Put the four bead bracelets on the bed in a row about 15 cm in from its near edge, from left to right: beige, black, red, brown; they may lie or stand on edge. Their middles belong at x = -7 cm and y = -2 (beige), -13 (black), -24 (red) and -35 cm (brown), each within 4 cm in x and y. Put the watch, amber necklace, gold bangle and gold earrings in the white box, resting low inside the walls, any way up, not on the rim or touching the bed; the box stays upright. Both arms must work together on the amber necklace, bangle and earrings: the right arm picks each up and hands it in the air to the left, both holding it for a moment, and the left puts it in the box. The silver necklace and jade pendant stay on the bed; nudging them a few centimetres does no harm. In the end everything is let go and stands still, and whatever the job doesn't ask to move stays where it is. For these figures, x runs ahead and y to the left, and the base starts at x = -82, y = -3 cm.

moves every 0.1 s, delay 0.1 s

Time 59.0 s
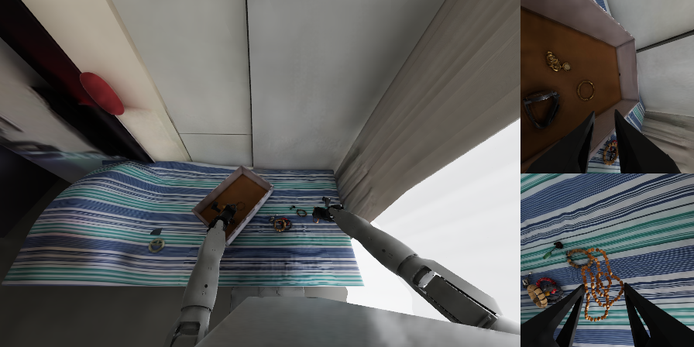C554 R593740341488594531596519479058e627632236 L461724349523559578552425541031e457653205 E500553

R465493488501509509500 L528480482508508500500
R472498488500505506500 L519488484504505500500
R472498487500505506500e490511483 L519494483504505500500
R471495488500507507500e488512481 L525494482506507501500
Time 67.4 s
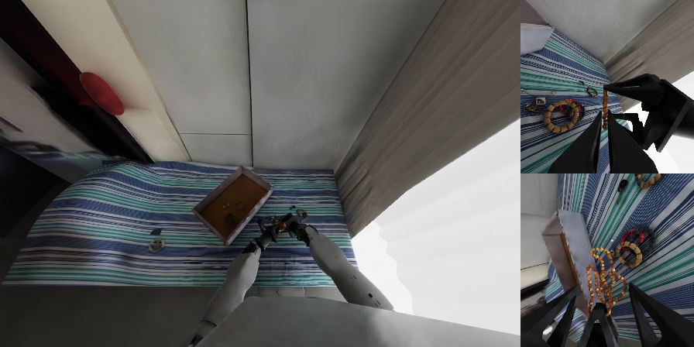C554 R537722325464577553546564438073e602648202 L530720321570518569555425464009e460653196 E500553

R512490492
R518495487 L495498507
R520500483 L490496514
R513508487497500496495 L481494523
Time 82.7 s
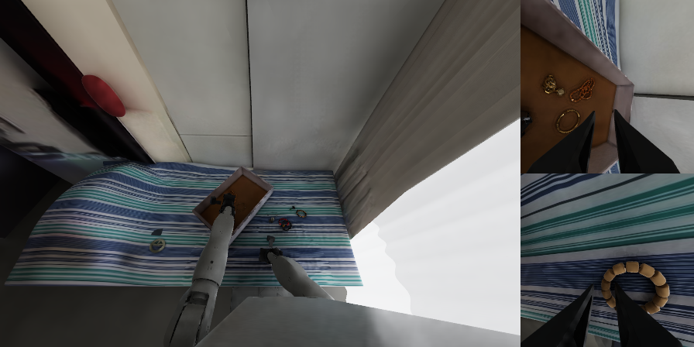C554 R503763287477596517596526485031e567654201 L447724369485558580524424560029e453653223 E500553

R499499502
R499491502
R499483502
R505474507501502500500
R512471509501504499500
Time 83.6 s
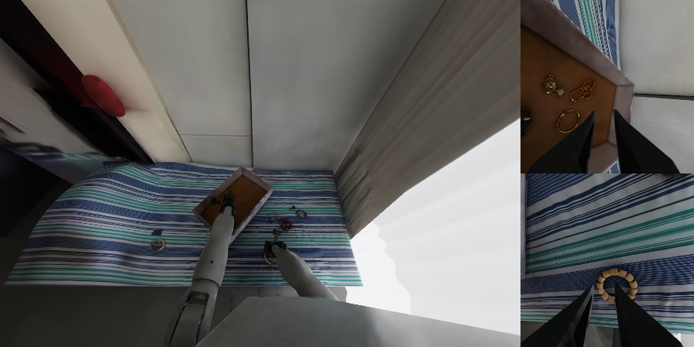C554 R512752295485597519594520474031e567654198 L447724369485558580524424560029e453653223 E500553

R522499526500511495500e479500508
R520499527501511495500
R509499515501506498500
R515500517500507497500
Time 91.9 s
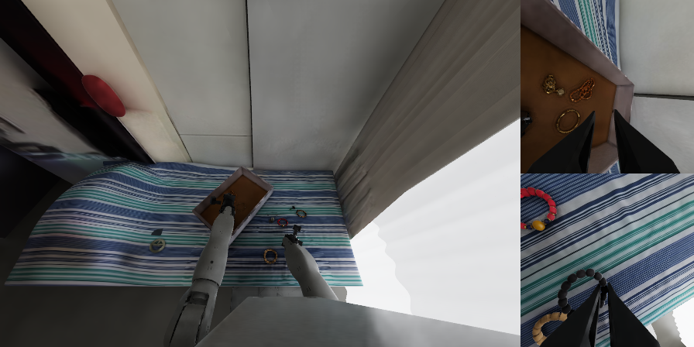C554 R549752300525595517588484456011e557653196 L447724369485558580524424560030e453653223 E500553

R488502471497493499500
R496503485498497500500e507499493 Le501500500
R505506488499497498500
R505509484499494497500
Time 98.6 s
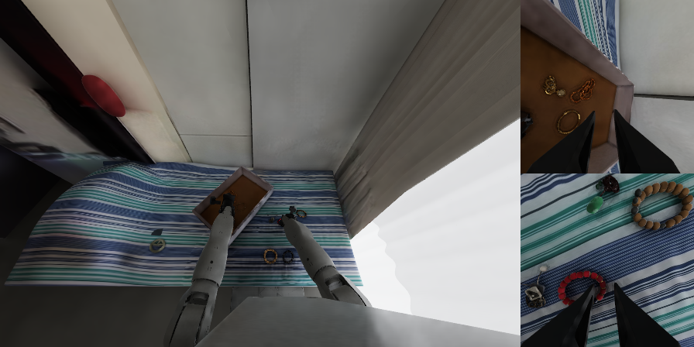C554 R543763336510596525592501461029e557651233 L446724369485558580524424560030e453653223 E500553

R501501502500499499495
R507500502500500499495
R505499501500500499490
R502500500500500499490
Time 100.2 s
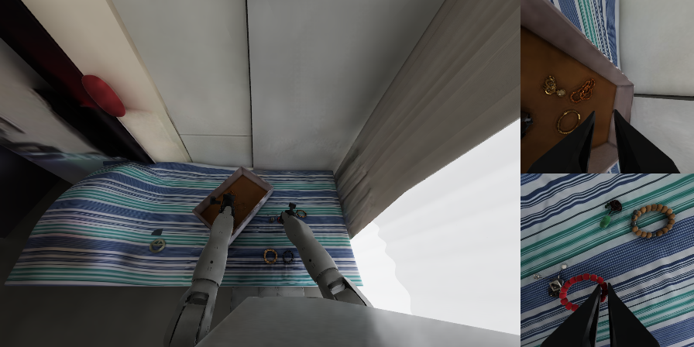C554 R543754338510596526592500461011e559652230 L446724369485558580524424560030e453653223 E500553

R501493497
R501497498
R502499498
R502500498
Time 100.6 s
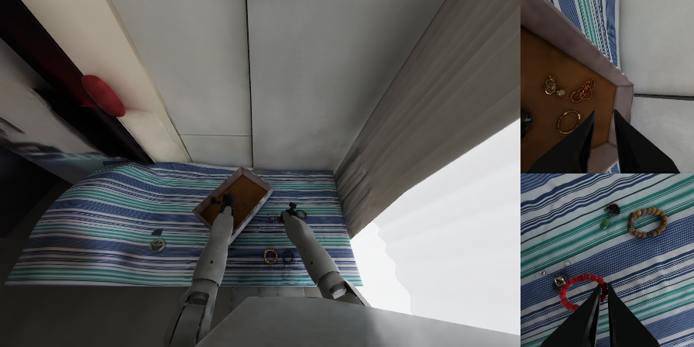C554 R543751337510596526592501461011e559653227 L446724369485558580524424560030e453653223 E500553

R502500498
R501500498
R502500498
R501500498
R501500498
R501501498
R502501498
R501500498
hold
R501500498
R506501491
R510501484
R517503473
R521504465
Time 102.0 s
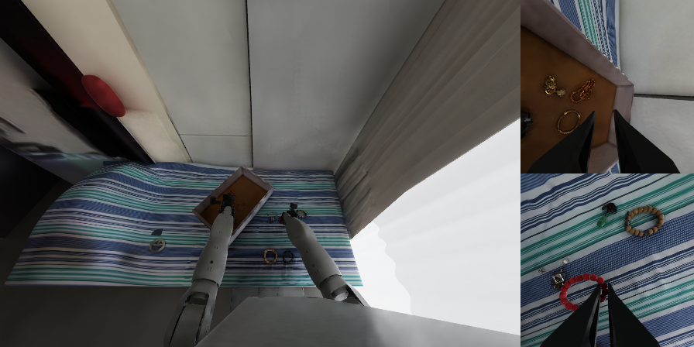C554 R544750335510596526592501461011e561653224 L446724369485558580524424560030e453653223 E500553

R517504471
R517504470
R517501470
R519499469
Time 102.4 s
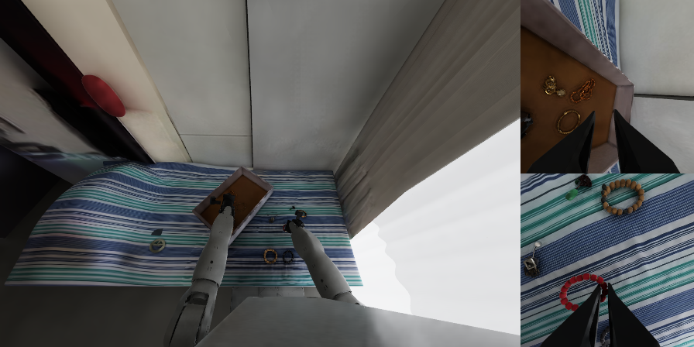C554 R551752323511596525592500461011e566654212 L446724369485558580524424560030e453653223 E500553

R523502464
R522504461
R520503462e511496464
R519502464e510495466
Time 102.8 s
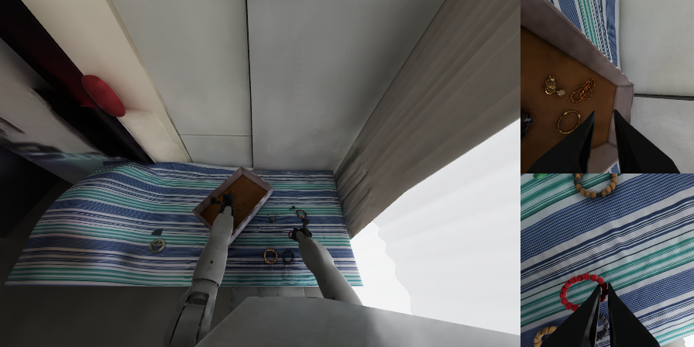C554 R559752311511596526592500461011e572653200 L446724369485558580524424560030e453653223 E500553

R519502465
R518502465
R520502465
R522502465
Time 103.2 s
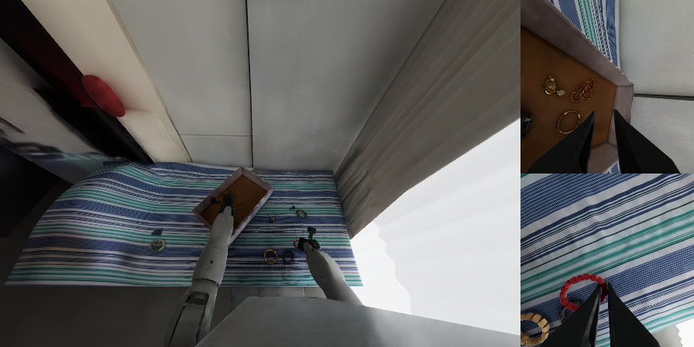C554 R566752298511596525592500462011e576651189 L446724369485558580524424560030e453653223 E500553

R519502468
R516510472
R513516476
R508520485
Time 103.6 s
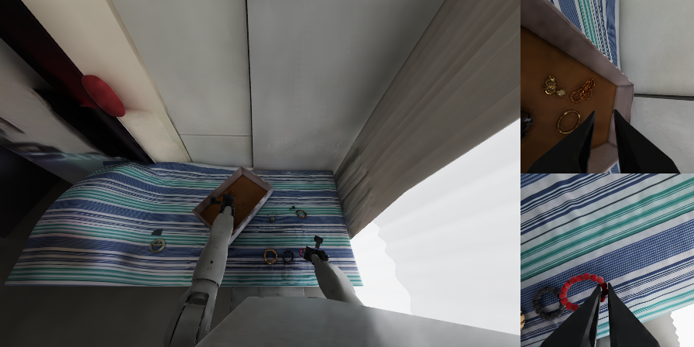C554 R572755286511596525592500461011e581649180 L446724369485558580524424560030e453653223 E500553

R504521494
R500516500
R499510505
R499504504501499500519
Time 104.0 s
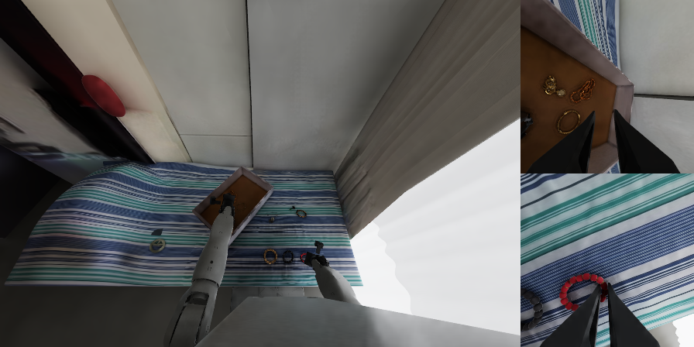C554 R574762282511596524592499461011e582649180 L446724369485558580524424560030e453653223 E500553

R500501503501499500519
R498500501500500501513
hold
hold
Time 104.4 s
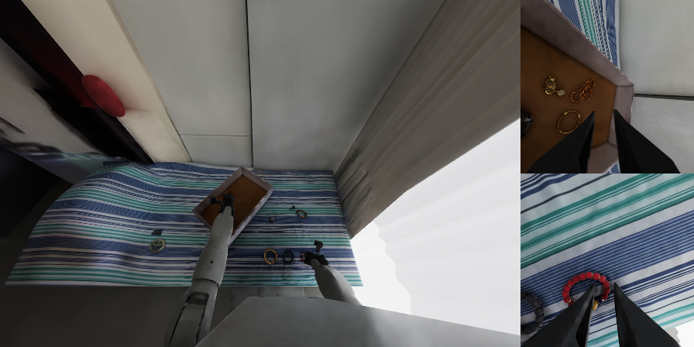C554 R574763284510596525592500462028e582649181 L446724369485558580524424560030e453653223 E500553

hold
hold
R500492500
R500483500
R498472510501498500500
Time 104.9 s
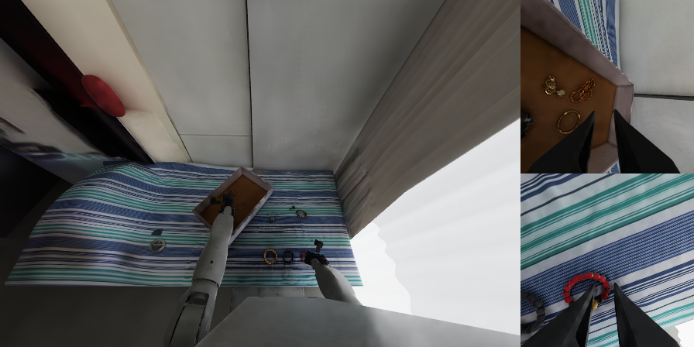C554 R574761284510596525592501461028e583649181 L446724369485558580524424560030e453653223 E500553

R497469515500497500500
R497479527500496499500
R497490536501495499500
R496496543501494500500
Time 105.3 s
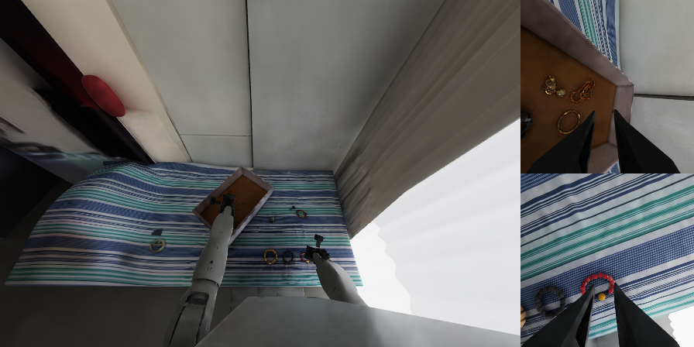C554 R572753290509596525594500465028e583649182 L446724369485558580524424560030e453653223 E500553

R499496530501496500500
R500497528501496499500
R498501529500494499500
R495502535499493499500
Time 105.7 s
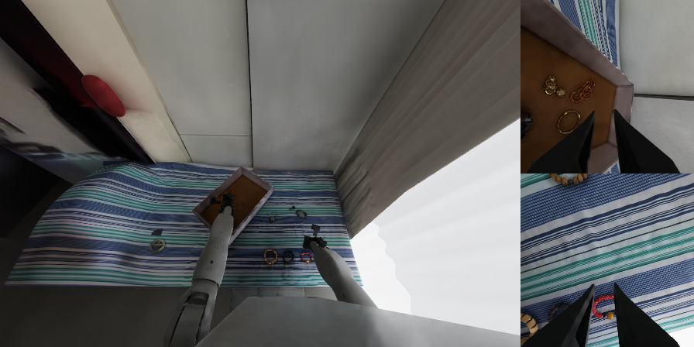C554 R571752303507596526596501471028e584651193 L446724369485558580524424560030e453653223 E500553

R499496530501497500500
R500494533502497500500e510500529
R497498532500495500500e511499533
R498502535499494499500
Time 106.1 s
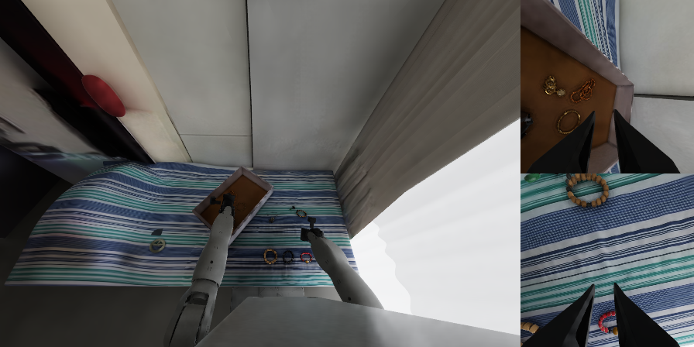C554 R567753314504597526598501479028e586652205 L446724369485558580524424560030e453653223 E500553

R504496530501497498500
R500494533502496499500
R496498532501495500500
R495502534499494500500
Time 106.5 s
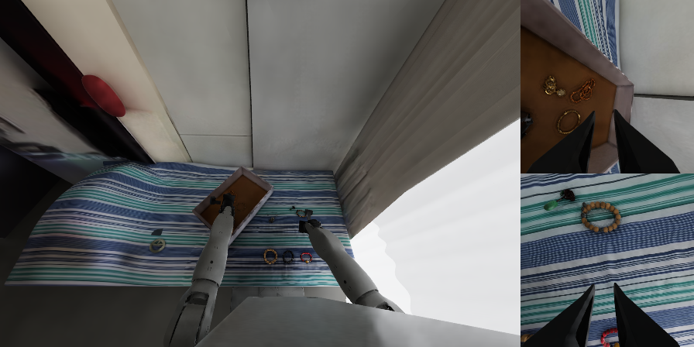C554 R567752326504596528599501483028e587652216 L446724369485558580524424560030e453653223 E500553

R499497527500497499500e506495530
R499494533501497499500e506494532
R498497535501495499500
R501499536501495499500
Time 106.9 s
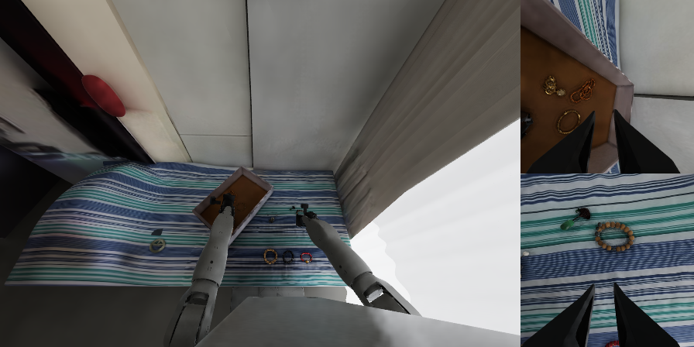C554 R565753336502596526599501490028e587650228 L446724369485558580524424560030e453653223 E500553

R500496528501497500500
R498495524501497500500
R495498520500497500500
R494501516500497500500
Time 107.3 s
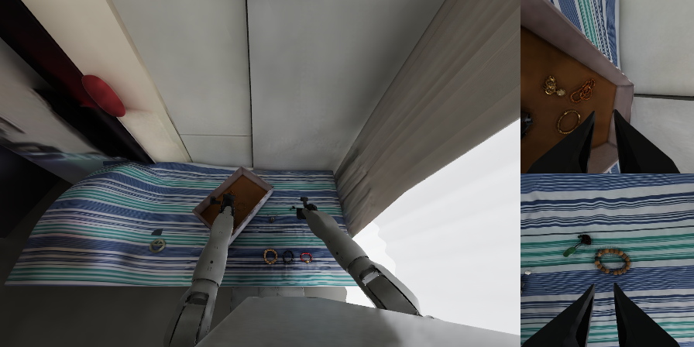C554 R567752347501596528600500494028e587648239 L446724369485558580524424560030e453653223 E500553

R495500515
R496499513500498500500e501493517
R497498511e504494514
R499497510
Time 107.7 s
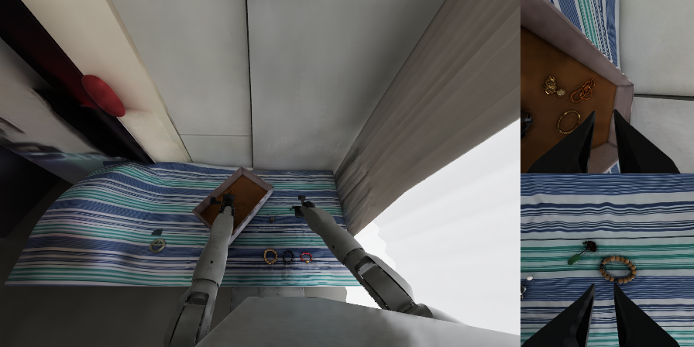C554 R563753350500596526600501498028e585646244 L446724369485558580524424560030e453653223 E500553

R504497511501499499500
R502499508
R500499508
R499499507500499500500
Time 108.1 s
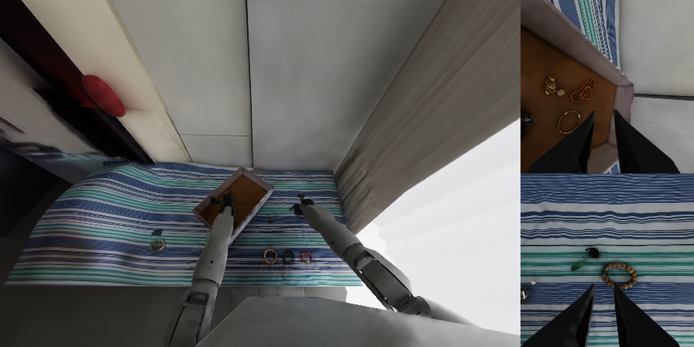C554 R564753354500596527600500499028e585645248 L446724369485558580524424560030e453653223 E500553

R499499505
R497499503
R497500500
R497500499
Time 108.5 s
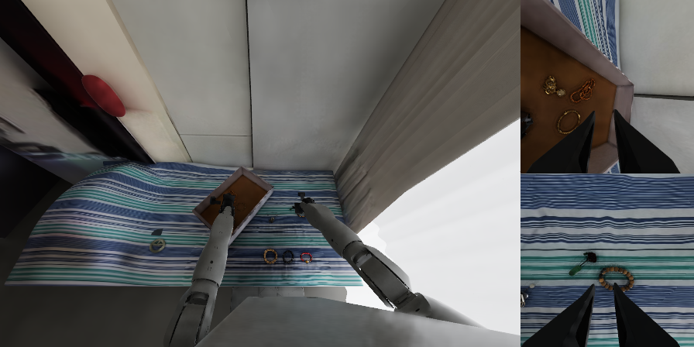C554 R565752355500596527600500499028e585644250 L446724369485558580524424560030e453653223 E500553

R497500499
R497500499
R497500499
R498500499
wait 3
R506500499501499500500
R514501498
R527501495500498500500
R542502493500498499500
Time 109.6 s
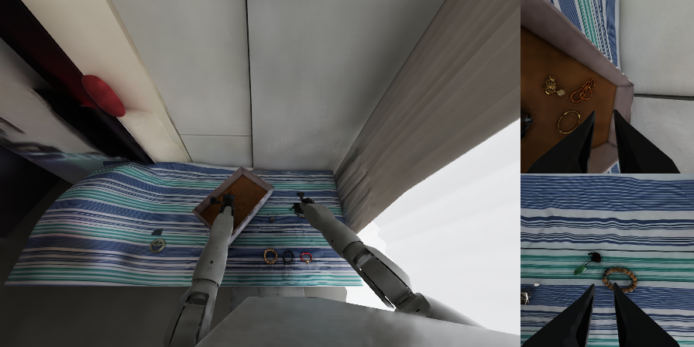C554 R564752355498596528600502502028e587644250 L446724369485558580524424560030e453653223 E500553

R543507493500498498500
R535511494
R518516497
R504518499
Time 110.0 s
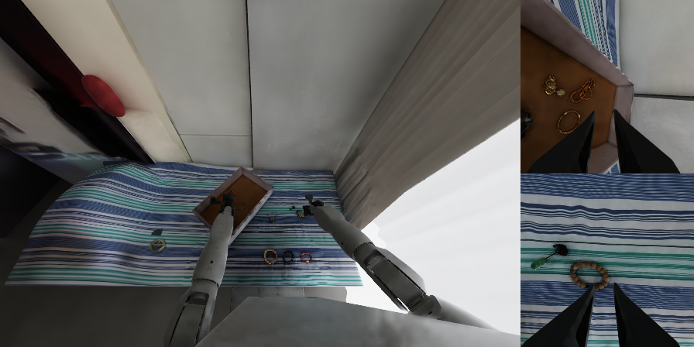C554 R579756352499596527600500504028e593642249 L446724369485558580524424560030e453653223 E500553

R498514504
R497511505
R498507504
R501505502
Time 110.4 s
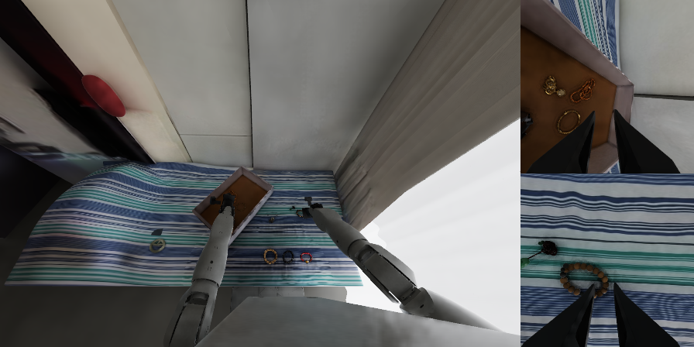C554 R578762352499596527600500504028e589642252 L446724369485558580524424560030e453653223 E500553

R501503502
R502503502
R501501502500500500495
R500500501500500500495
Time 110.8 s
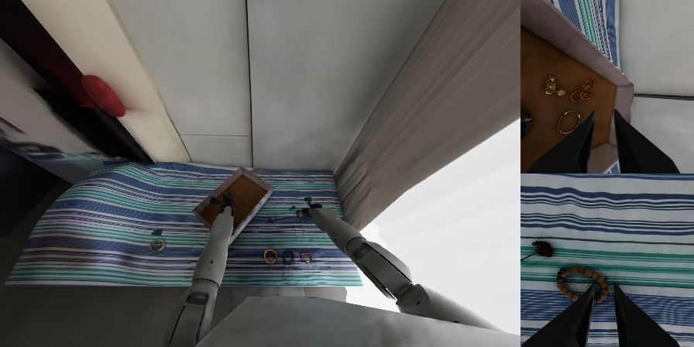C554 R579764352499596527600500504028e587642254 L446724369485558580524424560030e453653223 E500553

R500500500500500500490
R501500500500500500490
R501500500500500500490
R502500499500500499493
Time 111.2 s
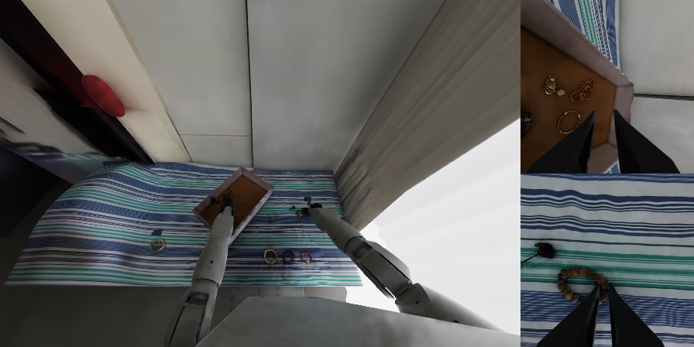C554 R578764353498596527600501504014e586641255 L446724369485558580524424560030e453653223 E500553

R502500499500500499494
R502500500500500499494
R502500500500500499495
R502500500500500500495
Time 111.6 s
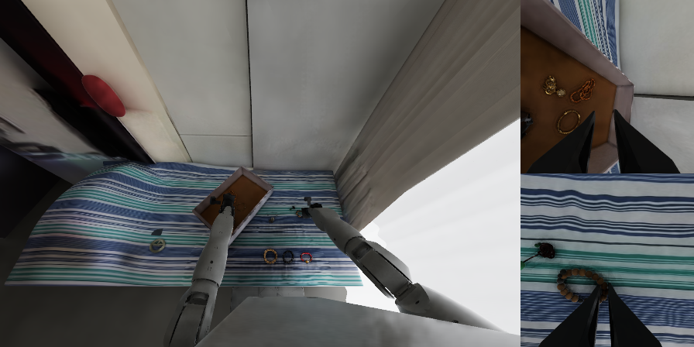C554 R578764353498596527600501504012e587642255 L446724369485558580524424560030e453653223 E500553

R501493500500500500505
R502486500
R501477500
R508474498
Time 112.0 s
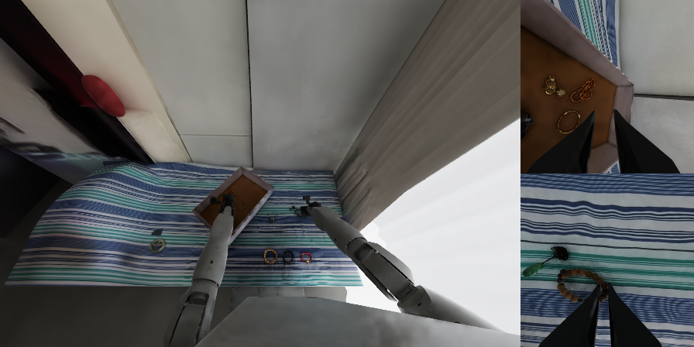C554 R575759354497596528600501505012e589642253 L446724369485558580524424560030e453653223 E500553

R510479496
R509484497
R505492497
R503497498
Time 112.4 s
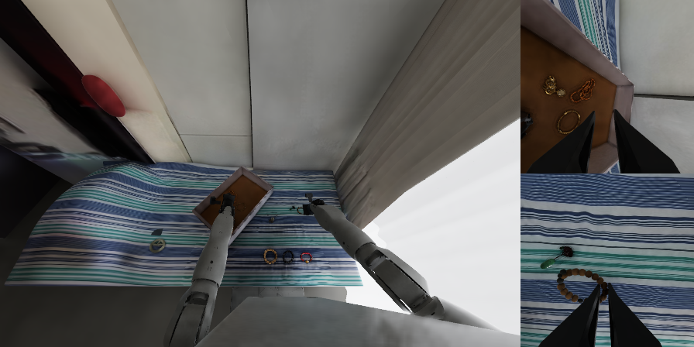C554 R577752354498596528600501505012e595642248 L446724369485558580524424560030e453653223 E500553

R503500498
R503500498
R503500499
R503500499
R503499500
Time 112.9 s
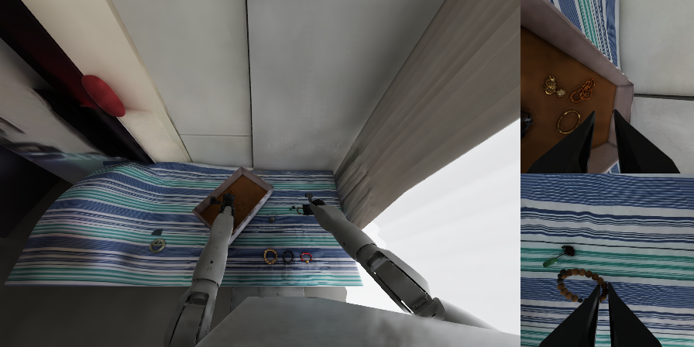C554 R577752353498596528600501505012e595642247 L446724369485558580524424560030e453653223 E500553

R503500500
R503500500
R503499500
R502499500e505497502
R503499500
R505499501
R506497504
R504497504
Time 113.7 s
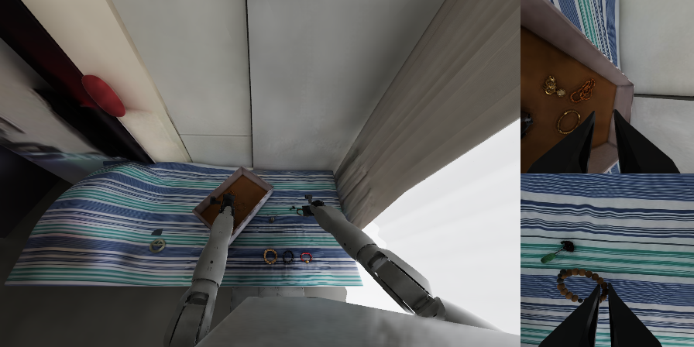C554 R577753351498597526600501505012e596642247 L446724369485558580524424560030e453653223 E500553

R504497504
R504498503
R504498503
R503499501
R502499501
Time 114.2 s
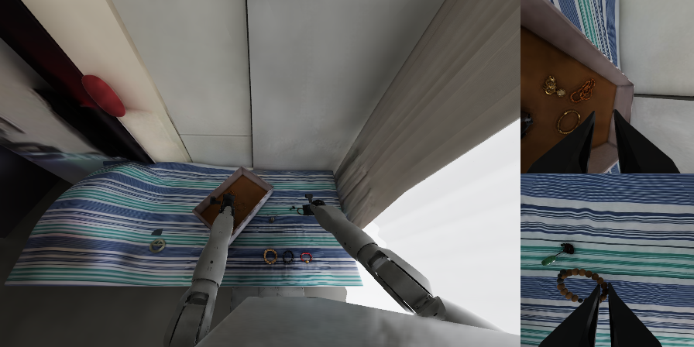C554 R577752352498596527600501505012e596642247 L446724369485558580524424560030e453653223 E500553

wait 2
R504499492500501499500
R507499484500503499500
R510501471500504500500
R512506458499505500500
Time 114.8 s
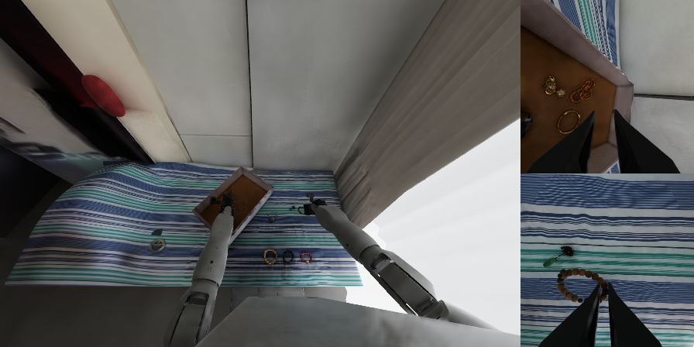C554 R579749352499596529600500502012e598642244 L446724369485558580524424560030e453653223 E500553

R511509460498504500500
R510507462498504500500
R509502465500504500500
R510499464501505501500e520498467
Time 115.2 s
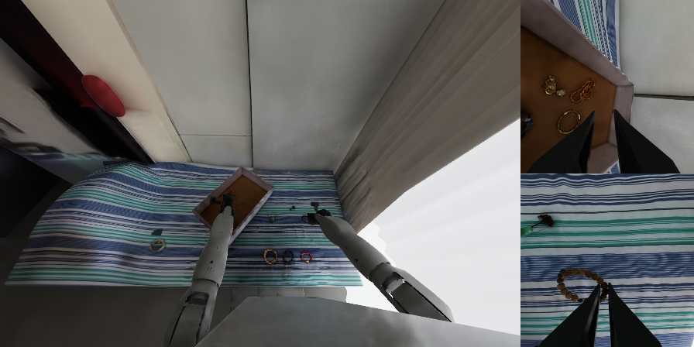C554 R583752337502596527600500495012e603644231 L446724369485558580524424560030e453653223 E500553

R509502474500503500500e516496480
R511505469498503499500
R512502467499504500500
R509499464500505501500
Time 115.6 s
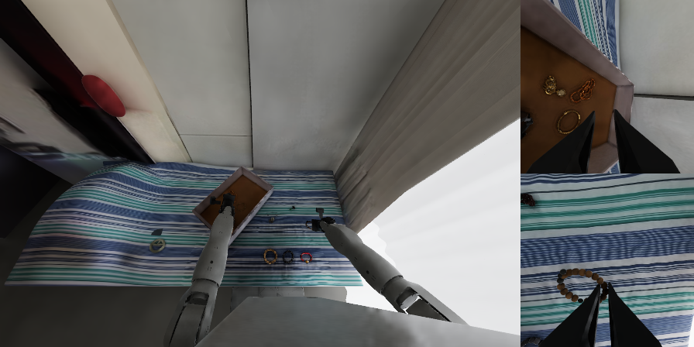C554 R588751327504596528599499489012e609643222 L446724369485558580524424560030e453653223 E500553

R507504470
R509506467498503499500
R509502466500504500500
R511499464501506501500
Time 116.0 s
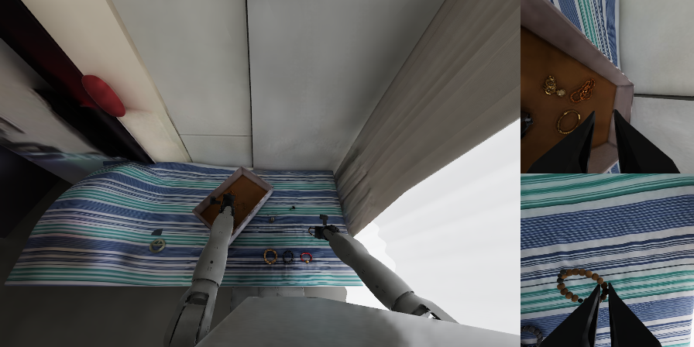C554 R590752317505596527599500484012e612643212 L446724369485558580524424560030e453653223 E500553

R510503470499503500500
R509506467498503500500
R508502466499504500500
R510499464500505500500
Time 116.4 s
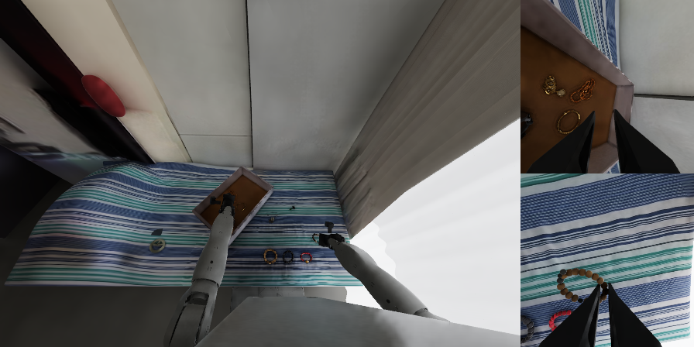C554 R594752306506596528598500478012e615641203 L446724369485558580524424560030e453653223 E500553

R508503470499503500500
R508505468498503500500
R509503466499505500500
R510500466500506500500
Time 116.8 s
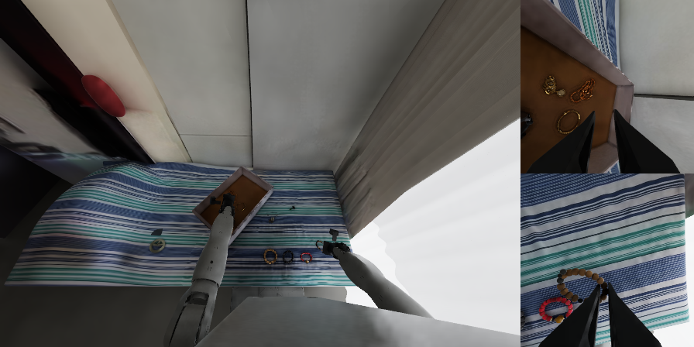C554 R598752295508596527596500473012e618639194 L446724369485558580524424560030e453653223 E500553

R512511463499504500500
R508520465499503500500
R503523478
R501523490
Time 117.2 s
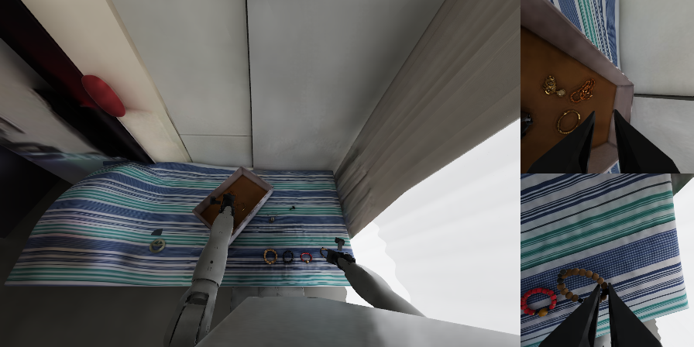C554 R603756284510596527594499467012e619637187 L446724369485558580524424560030e453653223 E500553

R497517499
R495511504
R496505503500500501517
R498502501500500500517
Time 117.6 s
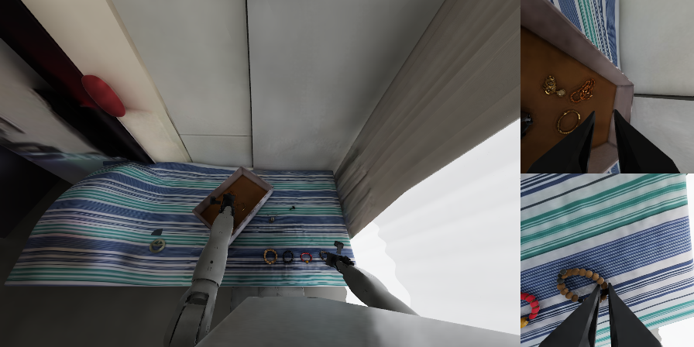C554 R603762282510596526594499467014e617638188 L446724369485558580524424560030e453653223 E500553

R497501499500500500512
R497501498
R496501498
R496501498
R497501498
R497493499
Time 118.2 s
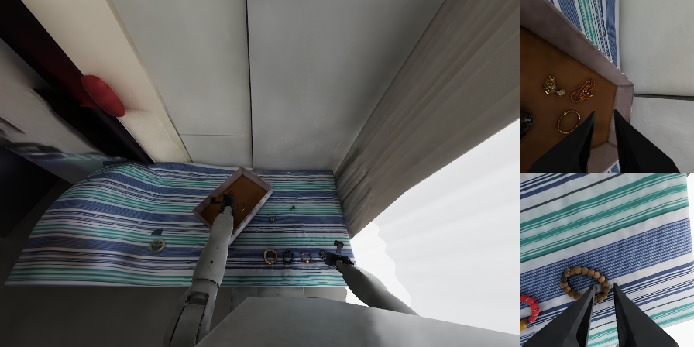C554 R603762283510596526594499467028e616638189 L446724369485558580524424560030e453653223 E500553

R499485499
R499471501
R503462499
R505460503e511488484
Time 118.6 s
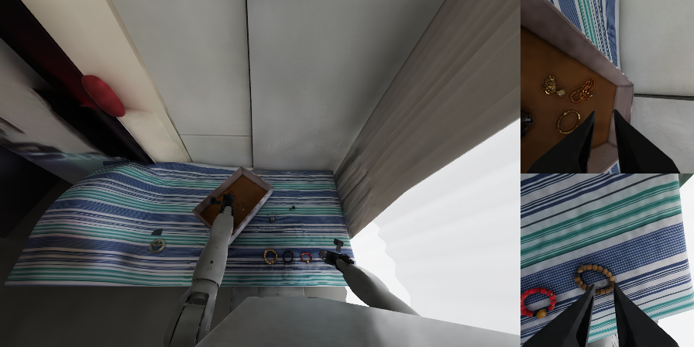C554 R601755284510596527594500466028e618637186 L446724369485558580524424560030e453653223 E500553

R504462506e507491487
R500473505
R494482502
R498492499
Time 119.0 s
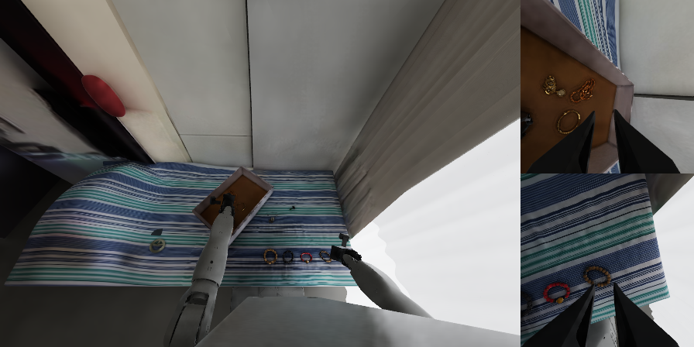C554 R602741287510595528594500466028e621634183 L446724369485558580524424560030e453653223 E500553

R502497498
R503499498
R502499498
hold
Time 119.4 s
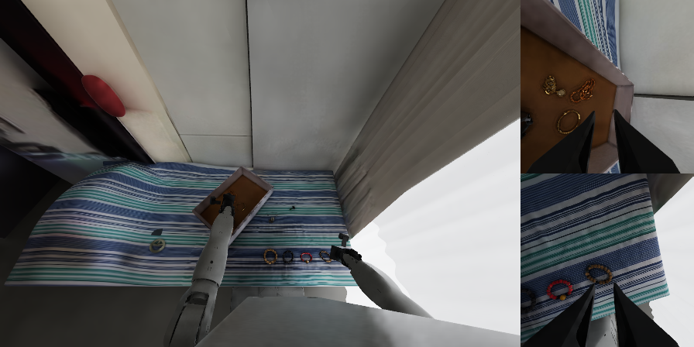C554 R602740287510596527594500466028e621633182 L446724369485558580524424560030e453653223 E500553

hold
hold
hold
hold
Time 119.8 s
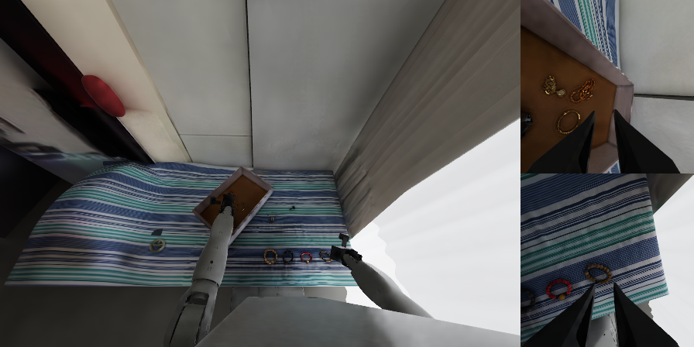C554 R602740287510596527594499466028e621633182 L446724369485558580524424560030e453653223 E500553

hold
hold
hold
hold
